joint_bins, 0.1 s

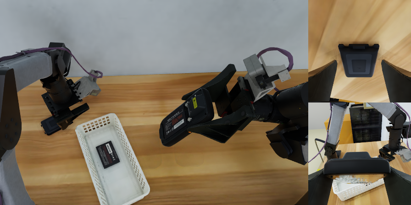R joints 33 70 29 64 -54 23, 190 -36 290, 3 97 23, 100 -1 -8, 75. L joints -6 115 78 -52 2 54, 349 318 20, 2 -3 -100, -86 -51 0, 73. Camera -64 74 723, 54 -7 -84, -7 -100 3

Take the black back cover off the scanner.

128 128 128 128 128 128 99 128 128 128 128 128 128 218
